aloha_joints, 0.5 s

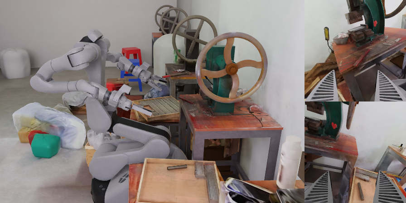R joints -156 6 5 -168 -20 -24 17, 361 -258 293, 93 0 -37, 12 -95 29, 119. L joints 157 47 -39 -166 -49 34 25, 401 242 303, 89 -12 -44, -25 -93 -25, 103. Camera 527 -1768 915, -9 93 -34, 99 10 0
[2.733, 0.821, -0.686, -2.904, -0.851, 0.593, 0.442, 0.86, -2.718, 0.101, 0.087, -2.940, -0.347, -0.426, 0.294, 0.99]

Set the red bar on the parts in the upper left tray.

[2.373, 1.273, -0.885, -2.513, -1.340, 0.852, 0.137, 0.63, -2.718, 0.101, 0.087, -2.940, -0.347, -0.426, 0.294, 1.00]
